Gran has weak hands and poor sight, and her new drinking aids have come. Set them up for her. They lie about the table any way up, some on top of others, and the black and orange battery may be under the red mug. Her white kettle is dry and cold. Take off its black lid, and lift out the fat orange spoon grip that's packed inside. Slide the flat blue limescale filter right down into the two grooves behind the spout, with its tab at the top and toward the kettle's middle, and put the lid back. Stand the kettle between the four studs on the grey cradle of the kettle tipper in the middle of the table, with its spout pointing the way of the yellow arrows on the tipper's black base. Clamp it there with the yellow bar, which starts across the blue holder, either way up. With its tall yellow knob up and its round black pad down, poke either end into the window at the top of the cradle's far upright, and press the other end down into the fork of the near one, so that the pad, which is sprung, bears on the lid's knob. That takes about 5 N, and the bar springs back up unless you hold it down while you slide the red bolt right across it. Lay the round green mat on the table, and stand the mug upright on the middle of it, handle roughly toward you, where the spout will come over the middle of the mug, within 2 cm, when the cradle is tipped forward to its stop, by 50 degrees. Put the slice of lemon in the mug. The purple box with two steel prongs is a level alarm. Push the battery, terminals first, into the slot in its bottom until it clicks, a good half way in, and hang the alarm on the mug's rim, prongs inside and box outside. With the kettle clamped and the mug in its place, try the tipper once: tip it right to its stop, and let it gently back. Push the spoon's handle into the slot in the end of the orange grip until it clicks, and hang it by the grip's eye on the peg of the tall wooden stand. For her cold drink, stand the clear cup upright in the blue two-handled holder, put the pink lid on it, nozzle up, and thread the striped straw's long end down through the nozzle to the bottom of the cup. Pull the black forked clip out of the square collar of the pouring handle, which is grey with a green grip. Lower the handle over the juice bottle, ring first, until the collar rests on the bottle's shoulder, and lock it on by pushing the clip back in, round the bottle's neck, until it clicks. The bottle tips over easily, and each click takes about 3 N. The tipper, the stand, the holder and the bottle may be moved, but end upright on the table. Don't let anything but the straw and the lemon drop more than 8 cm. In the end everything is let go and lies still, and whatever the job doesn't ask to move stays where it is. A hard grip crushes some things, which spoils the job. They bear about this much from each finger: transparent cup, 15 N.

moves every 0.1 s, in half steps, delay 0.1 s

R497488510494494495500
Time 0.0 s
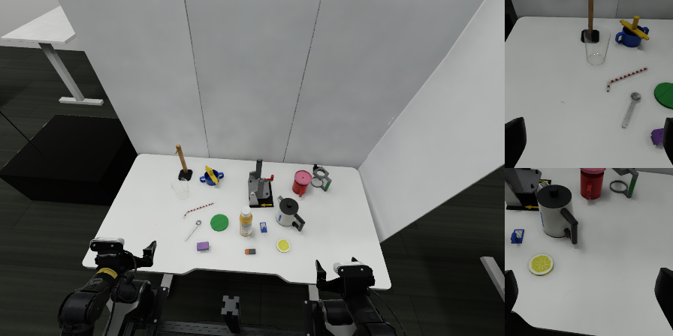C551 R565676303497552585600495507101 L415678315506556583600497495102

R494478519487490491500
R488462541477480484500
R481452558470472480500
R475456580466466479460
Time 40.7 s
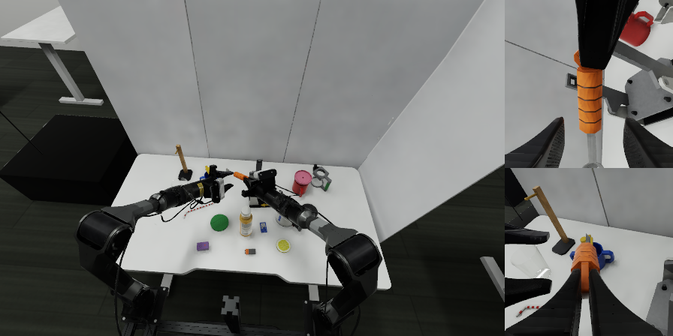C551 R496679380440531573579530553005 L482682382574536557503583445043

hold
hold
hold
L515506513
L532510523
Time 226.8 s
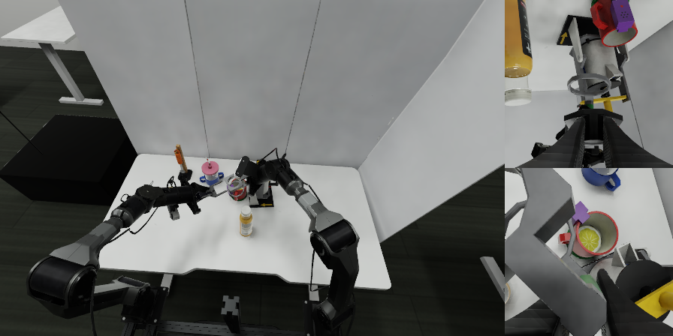C551 R499683382461583539533473590016 L464674363568555549454480586013

L497496492
L497496494
L500498496
hold
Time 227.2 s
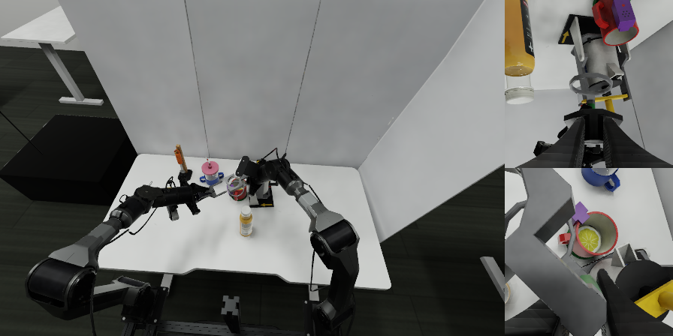C551 R499683382461583539533473590016 L464673362568555548454480587013

hold
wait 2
R512490477494506503490 L483510487496502502490
R522480456487512507490 L464518477494504503490
R539472418475522512490 L480556454483518510490
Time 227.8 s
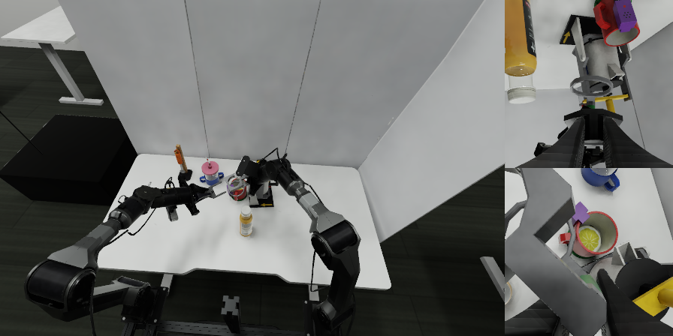C551 R499682380461583539535474590016 L463674361569555548454481587013

R551468391467528515490 L507590437471532517490
R552482383463530515490 L534602431464538521490
R548494385465528513490 L548604432462538523490
R531526421475520508490 L555572457473526516490
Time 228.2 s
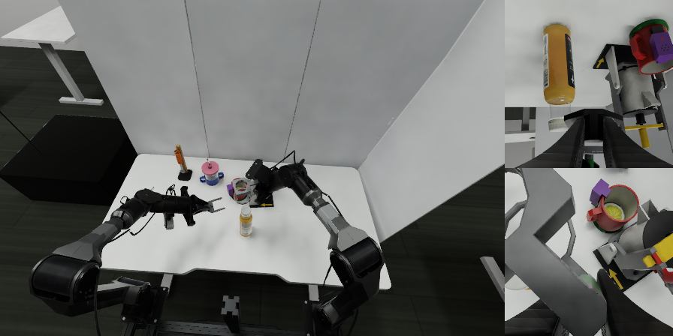C551 R507675364459585533550490586016 L464686352570566529470491595013

R516550454482512506490 L559540483485514509490
R506544481490504503490 L540516503494504505490
R502526498 L521506512
R498510502 L505506512
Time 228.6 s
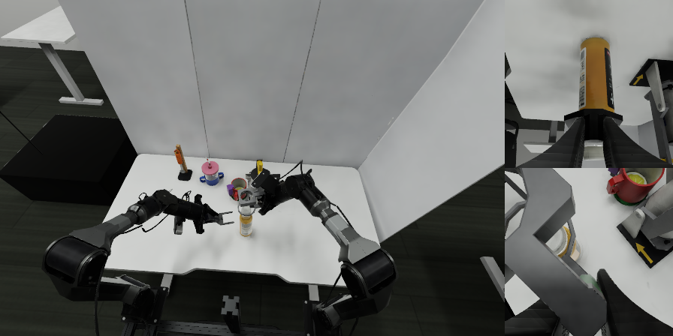C551 R511680355460587527556500583016 L472693347569571515479499598013

R498506502 L503506510
R498506502 L503506510
R498506502 L501506510
R498504502 L501504508
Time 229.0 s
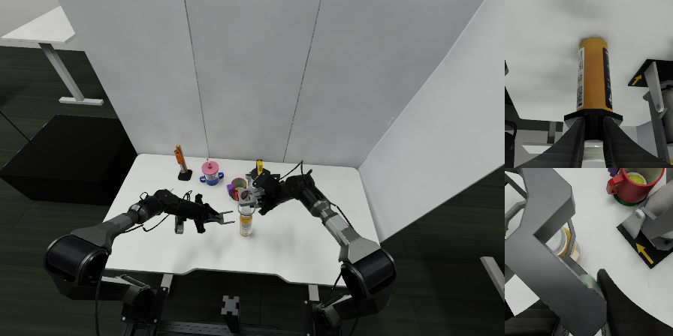C551 R511680355459587528556500583016 L472693347568571515479499598013

R498504500 L500502504
R500504500
R500504500
hold
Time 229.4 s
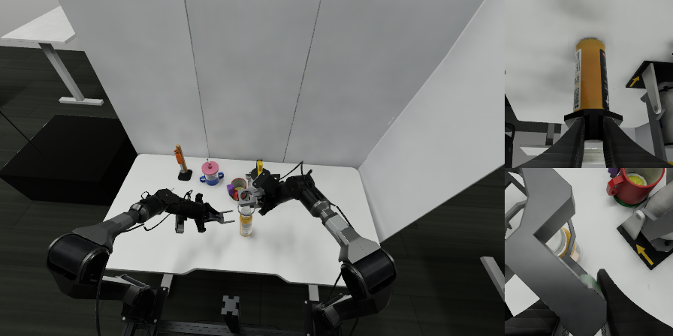C551 R511680355459587528556500583016 L472693348568572516478499598013

hold
R498518502
R498534502502502500490
R498548502
R498556502
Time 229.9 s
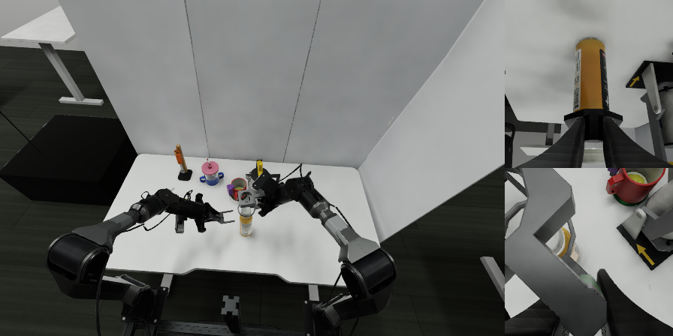C551 R511683355459587529557500582016 L472693348568572516478499598013

R496556502
R496558502
R496552502
R496546502
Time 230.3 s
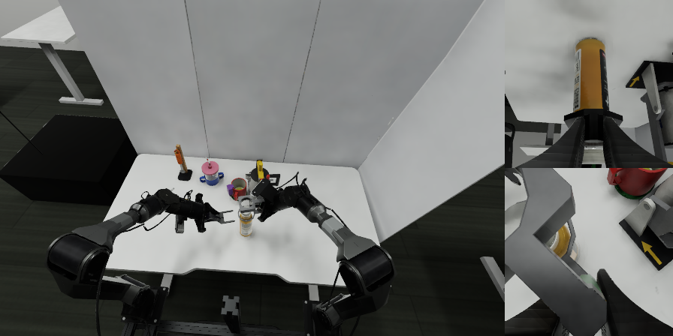C551 R511692355459586529557499582016 L472693348568572516478499598013

R498534502
R498526502
R498516500
R500508500
